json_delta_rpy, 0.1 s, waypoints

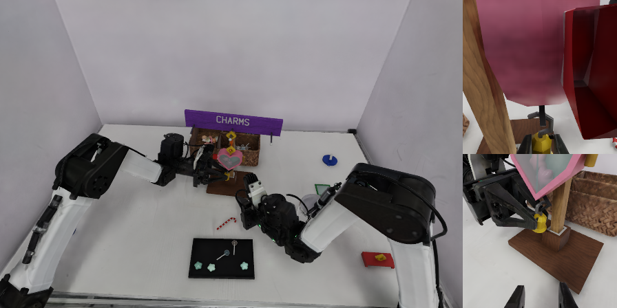R 333 -51 72, 82 51 -27, 53 -85 0, 27. L 419 8 83, -14 -99 -10, -99 14 -6, 17. Camera -163 -11 691, 75 0 -67, 2 -100 2

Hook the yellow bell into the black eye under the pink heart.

{"right": {"rotation": {"roll": -0.3, "pitch": 0.0, "yaw": 0.4}}, "left": {"position": {"x": -2.8, "y": -0.9, "z": -2.8}, "rotation": {"roll": 0.5, "pitch": 0.2, "yaw": 0.9}, "grip": 0.11}}
